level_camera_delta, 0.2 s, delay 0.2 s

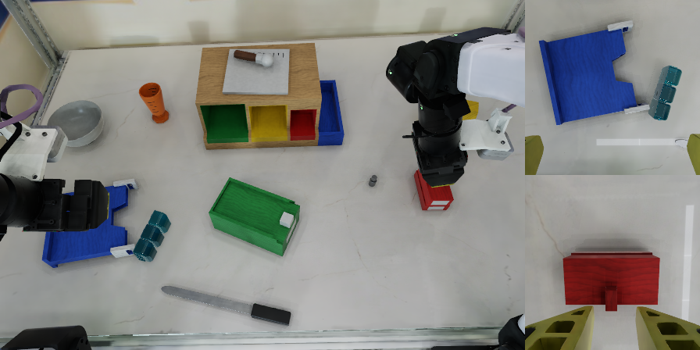R 275 541 347, 29 96 -1, -3 -1 -100, 25. L -303 438 238, -4 91 41, 100 4 0, 93. Camera 619, -4 84 54, 100 5 0

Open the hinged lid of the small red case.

R502517504500499500501 L500500500
